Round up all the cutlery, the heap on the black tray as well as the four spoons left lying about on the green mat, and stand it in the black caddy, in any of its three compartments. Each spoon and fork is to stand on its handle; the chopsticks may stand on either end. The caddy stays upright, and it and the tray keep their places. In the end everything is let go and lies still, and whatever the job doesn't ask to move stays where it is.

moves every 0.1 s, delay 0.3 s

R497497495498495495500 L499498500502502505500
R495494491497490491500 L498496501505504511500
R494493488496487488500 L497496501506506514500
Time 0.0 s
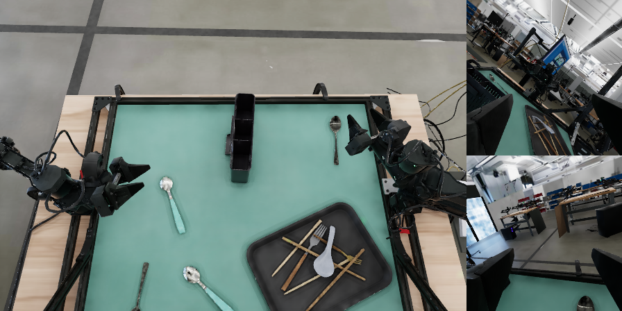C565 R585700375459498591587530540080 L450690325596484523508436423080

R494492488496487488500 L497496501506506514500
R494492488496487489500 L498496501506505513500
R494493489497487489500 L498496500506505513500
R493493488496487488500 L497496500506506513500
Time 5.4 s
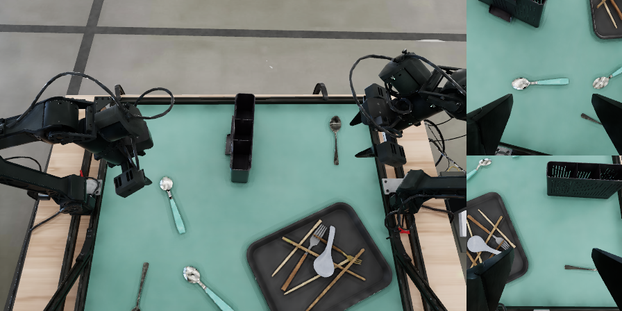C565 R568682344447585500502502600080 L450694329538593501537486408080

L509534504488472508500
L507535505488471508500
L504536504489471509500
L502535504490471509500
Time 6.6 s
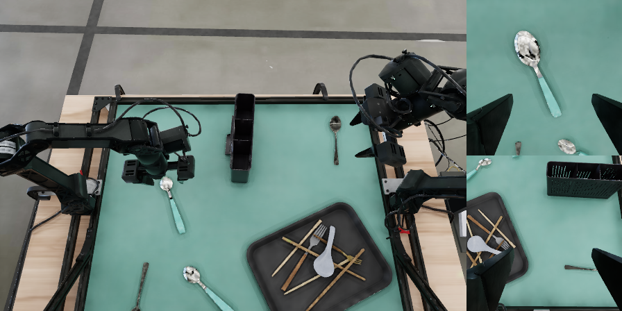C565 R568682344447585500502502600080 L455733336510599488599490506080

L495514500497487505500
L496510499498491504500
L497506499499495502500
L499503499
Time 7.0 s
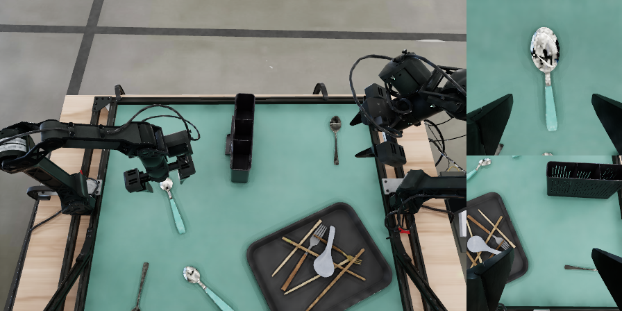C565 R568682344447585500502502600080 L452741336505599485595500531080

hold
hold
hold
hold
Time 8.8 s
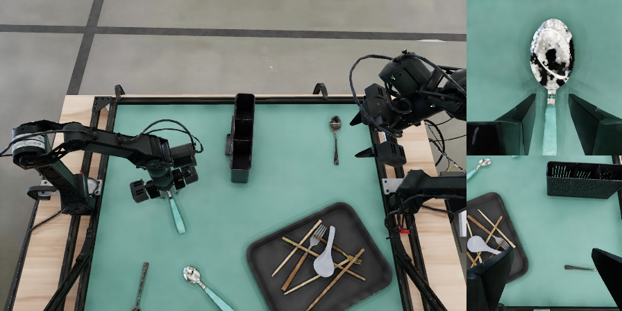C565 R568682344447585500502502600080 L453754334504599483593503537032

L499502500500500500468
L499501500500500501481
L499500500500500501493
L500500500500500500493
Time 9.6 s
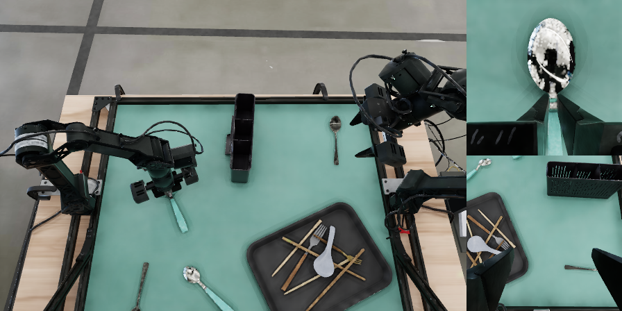C565 R568682344447585500502502600080 L453755334504598483593503537008

L500485500
L500486500
L500492500
L500497500
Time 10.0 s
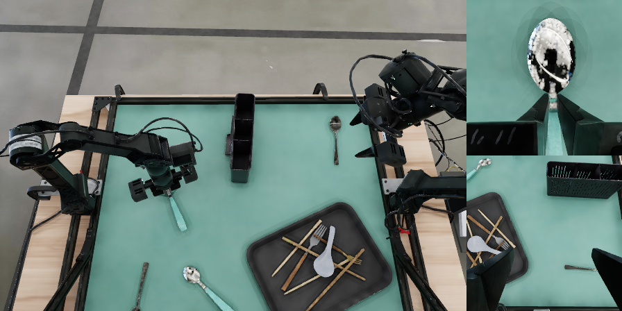C565 R568682344447585500502502600080 L453751334503598483593503537008

hold
hold
hold
hold
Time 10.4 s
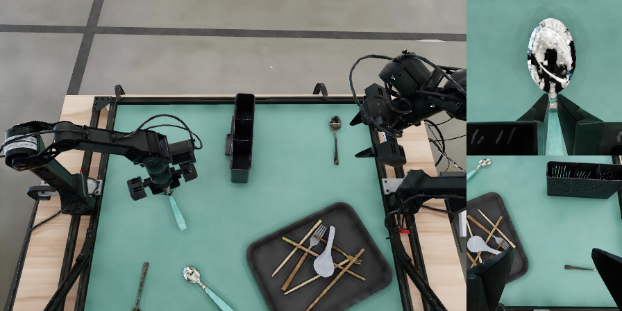C565 R568682344447585500502502600080 L453748334504599483593503537008

L502499503501501499493
L509496508505504496493
L518490517510509493493
L526484525514513490493
L531478532518516488493
L535471538522518487493
L537464542526518488493
L536457544528518489493
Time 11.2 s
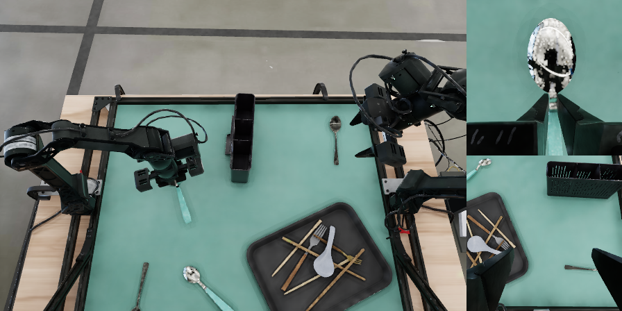C565 R568682344447585500502502600080 L461744342512599496596489524008

L533452545530516491493
L529448543530514493493
L524446539530511495493
L519446536528509497493
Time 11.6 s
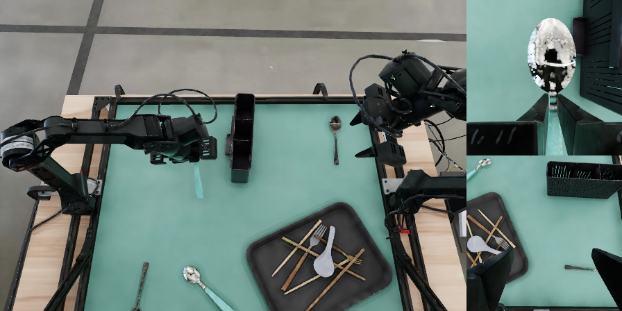C565 R568682344447585500502502600080 L475728358530592525595471492008

L512450531524506498493
L508457525520504499493
L504468518515502500493
L502480510509501500493
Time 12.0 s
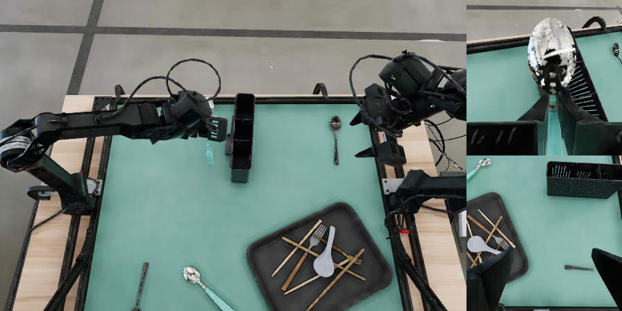C565 R568682344447585500502502600080 L484707373542574553590474466008

L501492505504500500493
L500499502
hold
hold
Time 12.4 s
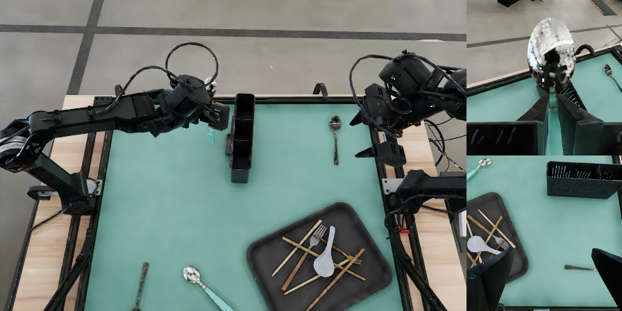C565 R568682344447585500502502600080 L486696379544563564589481459008

hold
L504499504501500500493
L516496514505500500493
L532491527510500501493
L542489539515500502493
L546490545517500502493
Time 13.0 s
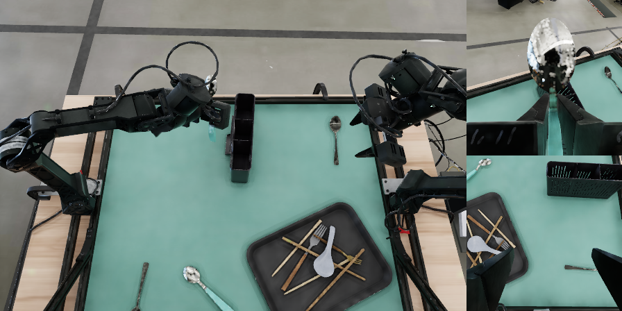C565 R568682344447585500502502600080 L487695381544562565589481459008

L544494546517499502493
L538498542515498502493
L529501534512498502493
L517502522508498502493
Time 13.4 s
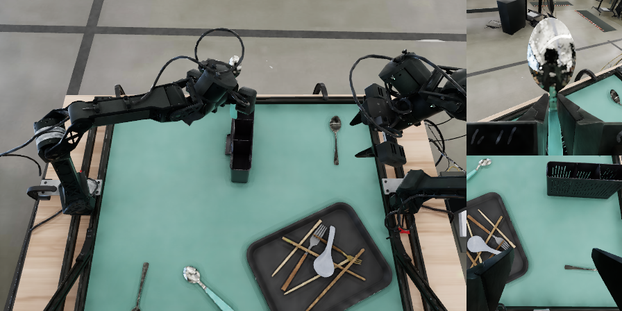C565 R568682344447585500502502600080 L504692396542549576589492456008

L507501509504499501493
L502500502
hold
hold
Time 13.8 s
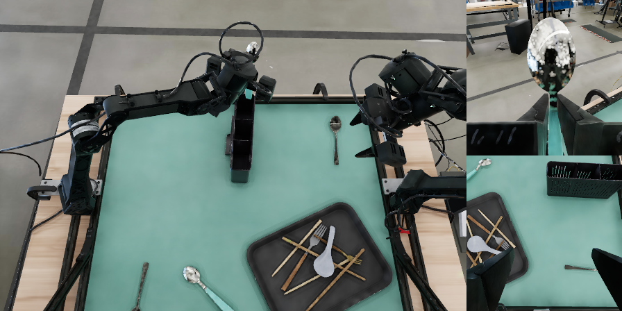C565 R568682344447585500502502600080 L513693408539539583590501457008

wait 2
L501506499
L500512499
L500515499
L500516501
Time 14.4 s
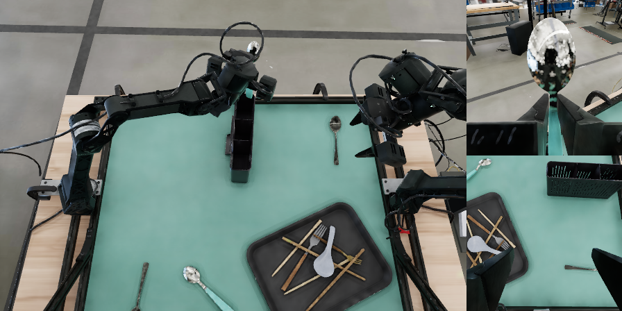C565 R568682344447585500502502600080 L514694409539538584591501458008

L500515500
L500514499
L500514499
L501515499
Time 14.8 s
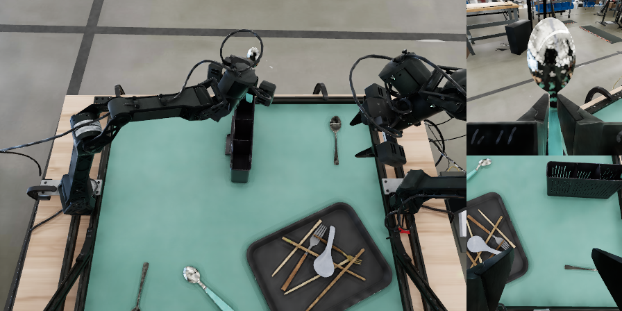C565 R568682344447585500502502600080 L514699408539538584590501457008

L501515500
L500515500
L499515500
L500514499
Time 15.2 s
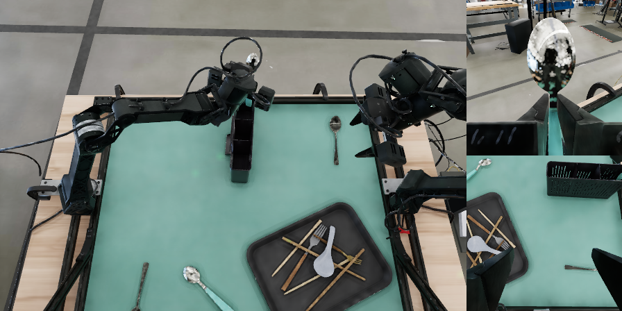C565 R568682344447585500502502600080 L514705408539538584590501457008

L501514499
L500515500
L500515500
L500515499
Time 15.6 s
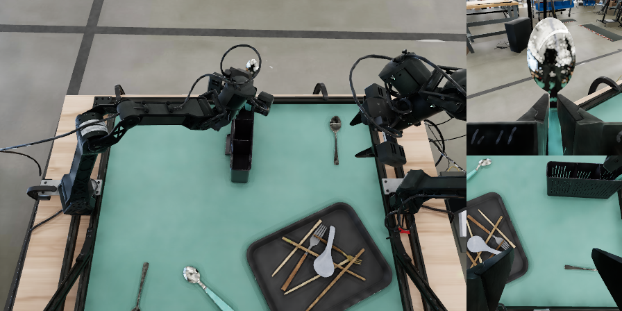C565 R568682344447585500502502600080 L514711408539538584590501457008

L500514499
L500513500
L500508500
L500506500
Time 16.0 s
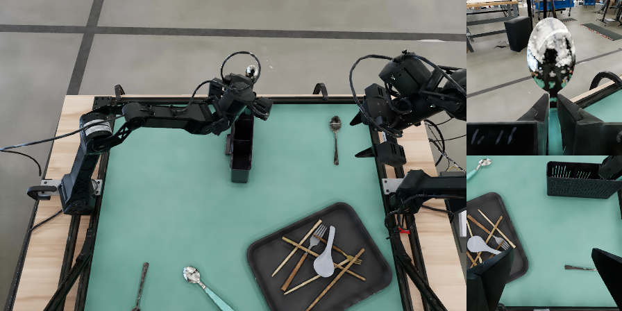C565 R568682344447585500502502600080 L513716408539538584590501457008

L500504499
L500504499500500500514
L500501500500500500511
L500501500500500500509
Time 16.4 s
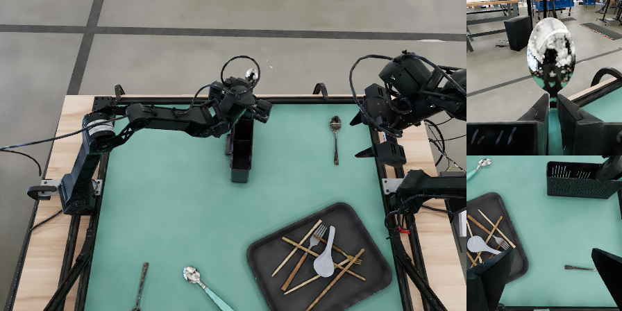C565 R568682344447585500502502600080 L513720408539538584590501457008

hold
hold
hold
L498498496
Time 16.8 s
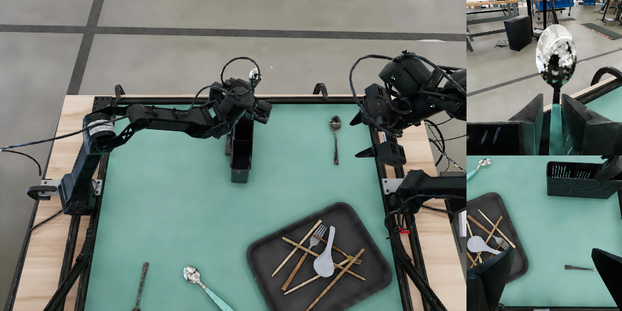C565 R568682344447585500502502600080 L514720407539538584590501457018

L495495491
L495492490
L494491490500500500517
L495491489500500500517
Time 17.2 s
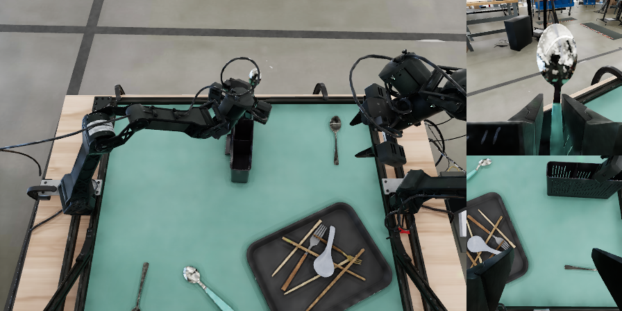C565 R568682344447585500502502600080 L513720407539538584590501457018

L494491489500500500510
L497494493
L499497498
hold
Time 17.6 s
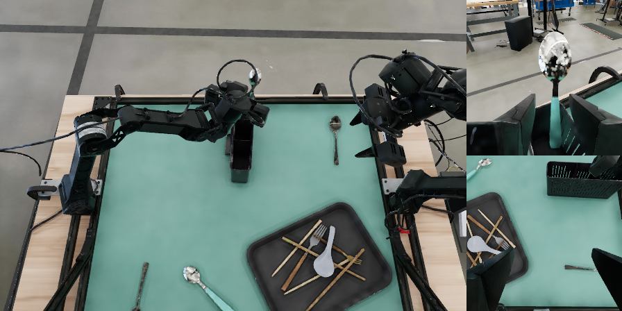C565 R568682344447585500502502600080 L511716402539538584590501457034

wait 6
L500500498499500500500
L502500491497501498500
L504500482494502495500
L505500473491502493500
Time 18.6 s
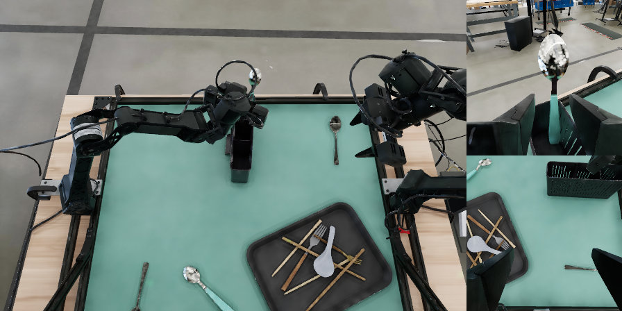C565 R568682344447585500502502600080 L510715401539539584590502457034

L505500465488503492500
L503500459485503491500
L501501453483503490500
L499503448481502490500
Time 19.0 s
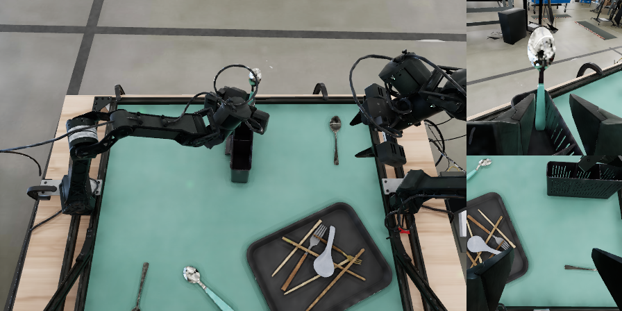C565 R568682344447585500502502600080 L512715393544543579589491456034

L496502446480501491500
L493503446479500492500
L489504446479500493500
L486504448479499494500
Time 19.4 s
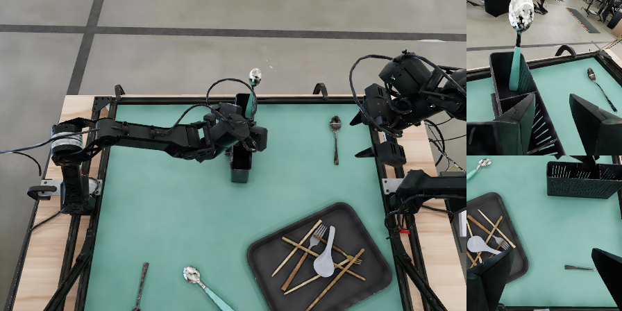C565 R568682344447585500502502600080 L512715374552554566585468458034

L483504452480498496500
L482504455481497497500
L481503460483497498500
L482503467485497499500
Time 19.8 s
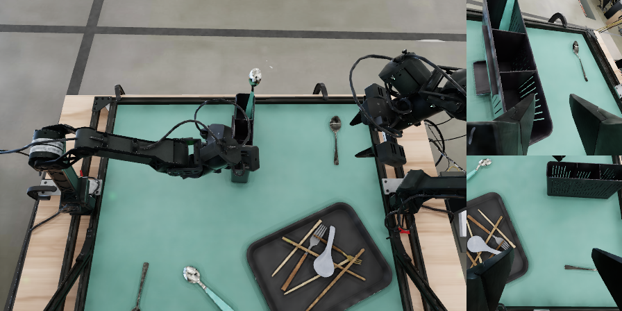C565 R568682344447585500502502600080 L508716352558565550581450471034

L485502475488497500500
L488503481491498501500
L492502489495499500500
L496501496
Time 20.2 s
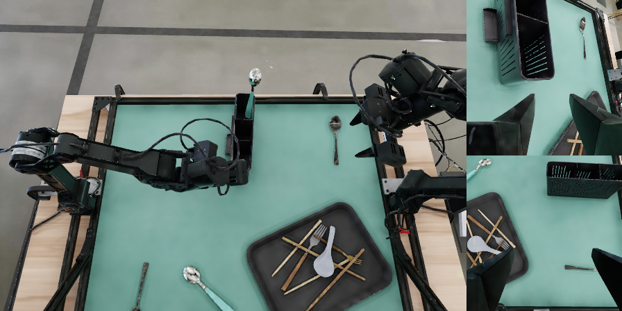C565 R568682344447585500502502600080 L501717337558573537581443487034

hold
hold
hold
hold
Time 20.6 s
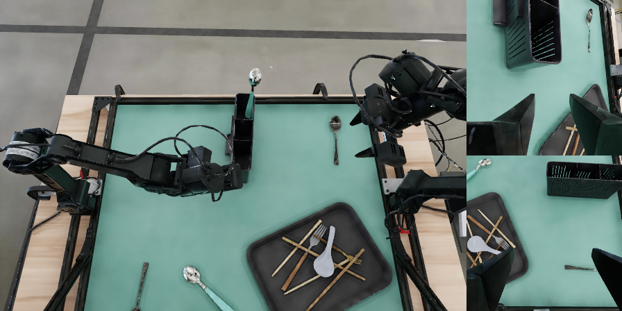C565 R568682344447585500502502600080 L498717334557575533581442492034

hold
L500501498499500500500
L501503493497499501500
L502505487493498501500
L503507480490497501500
L503510474488496501500
L502513468486495503500
L501514464484493504500
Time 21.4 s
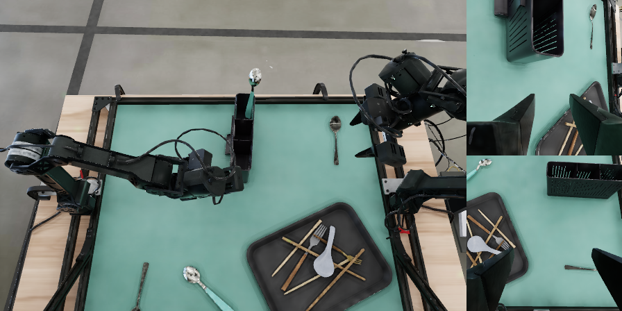C565 R568682344447585500502502600080 L498718330556577529582442497034

L499515460483492505500
L497517458483491506500
L495517456483490507500
L492517456483489508500
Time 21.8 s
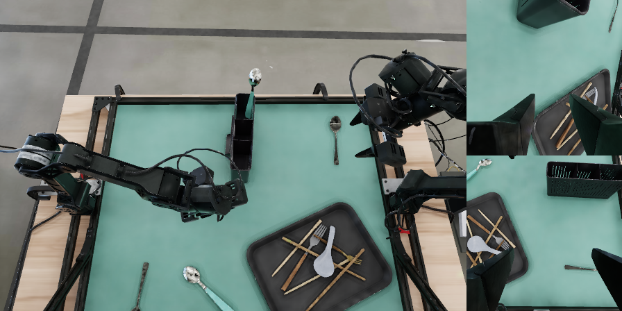C565 R568682344447585500502502600080 L499724317551584518583447515034

L489517455484488510500
L487517456485487511500
L485516457487486511500
L484515460488486511500
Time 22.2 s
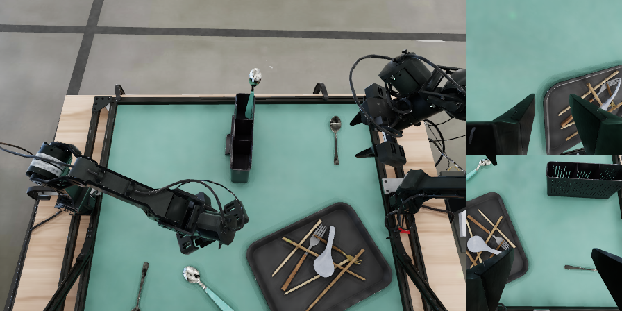C565 R568682344447585500502502600080 L496731300541591504584461538034

L482514463490487512500
L482512467492488512500
L483511471493489511500
L485509476495490509500
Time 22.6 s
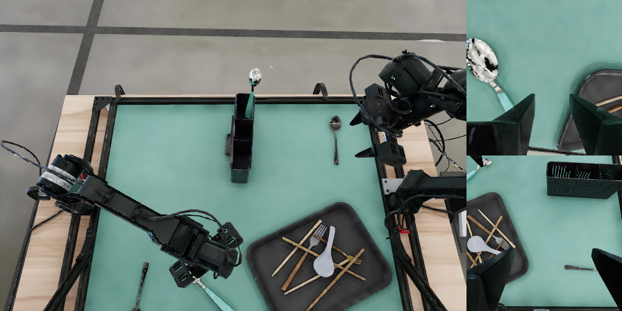C565 R568682344447585500502502600080 L490738283527596494579482559034

L488507480496492507500
L491504485498494505500
L494503492499496503500
L498501497
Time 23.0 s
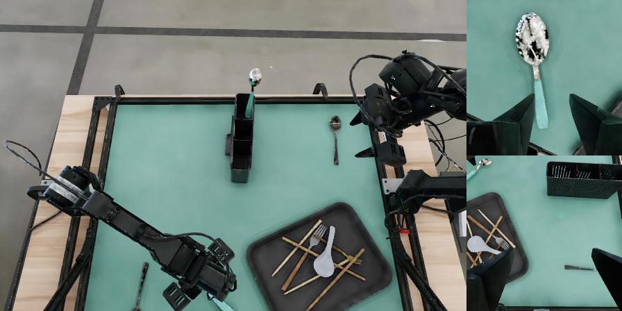C565 R568682344447585500502502600080 L483743272514598488571498571034

hold
hold
hold
hold
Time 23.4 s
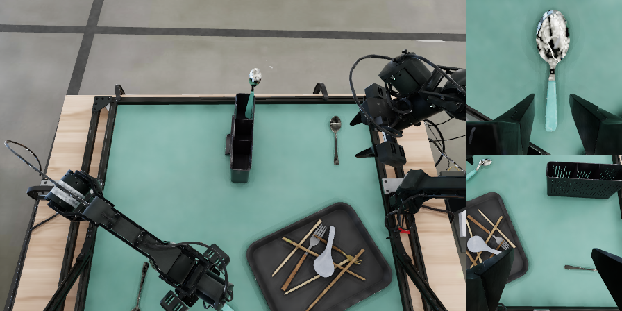C565 R568682344447585500502502600080 L481744269511599488567501574034

L502506500
L503512500
L503515499499499500500
L502510499
L502510499
L502512498
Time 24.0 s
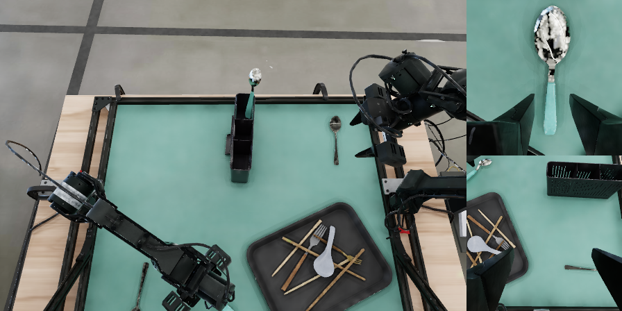C565 R568682344447585500502502600080 L482747269511599488567501574034

L501516498
L502514498
L502509499
L501505499
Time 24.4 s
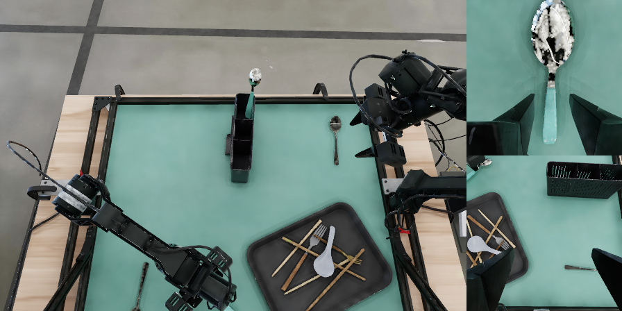C565 R568682344447585500502502600080 L483751268512599487566502575034

L500503500500500500466
L500501500500501500466
L499501500500501500479
L500500500500500500491
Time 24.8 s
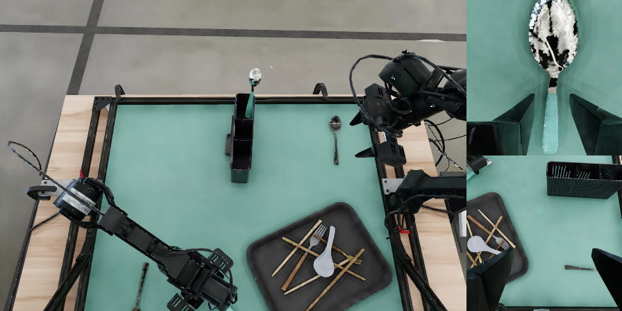C565 R568682344447585500502502600080 L483755268512599487566502575028

L500501500500500500491
L501500500500500500491
L500494499
L500488499
L500484499
L500484500
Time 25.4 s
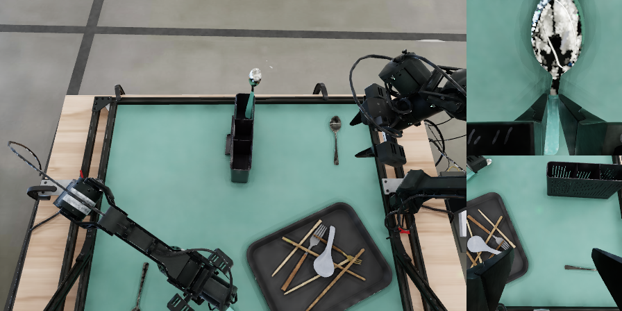C565 R568682344447585500502502600080 L483755268511599487567502575010

L499485500
L500484500
L500484500
L500486500
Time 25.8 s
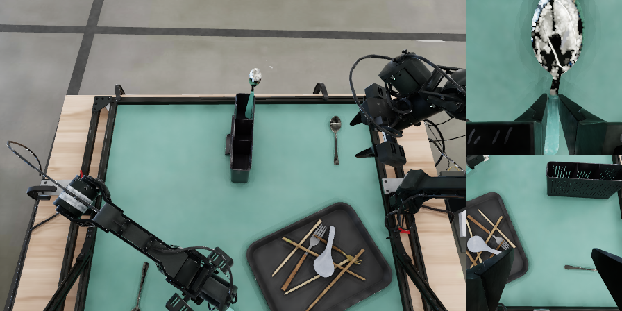C565 R568682344447585500502502600080 L483749268511599487567502575010

L500492500
L500497500
hold
hold
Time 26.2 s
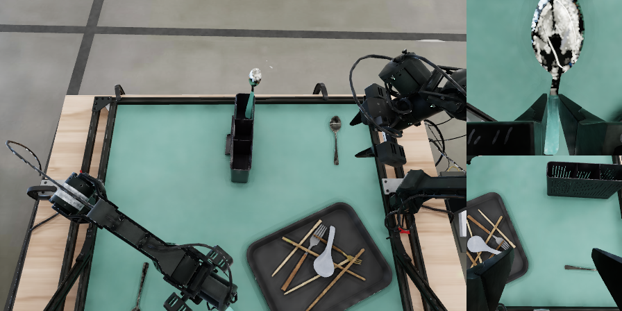C565 R568682344447585500502502600080 L483744268511599487567502575010

hold
L502499501
L505498504501501498491
L511497508502503496491
L516497512503504495491
L521495518505505494491
L525493522506506493491
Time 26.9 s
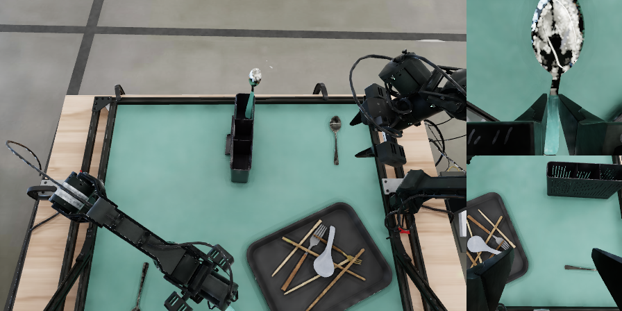C565 R568682344447585500502502600080 L484743269512598488567501574010

L528492526508508492491
L530490531510508491491
L532488536512509491491
L533487541513509491491
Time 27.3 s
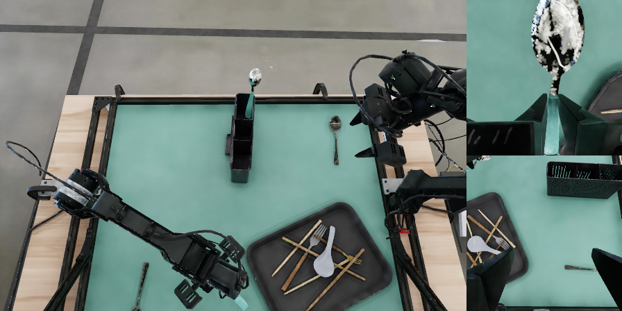C565 R568682344447585500502502600080 L493740276520598493573490568010

L534485546515509491491
L532484551517509492491
L531481555519509494491
L529480559520508495491
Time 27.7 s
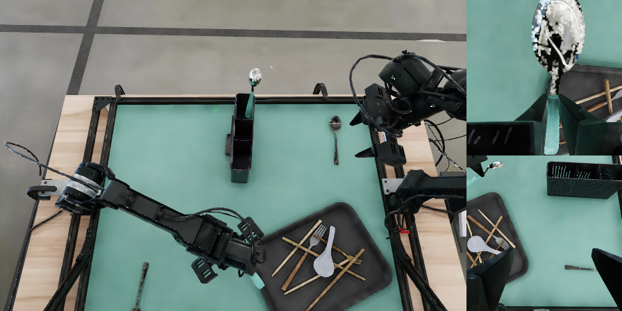C565 R568682344447585500502502600080 L506735292532595506578471555010

L525478562521508497491
L521477565522507499491
L518475566523506500491
L514474568524505502491
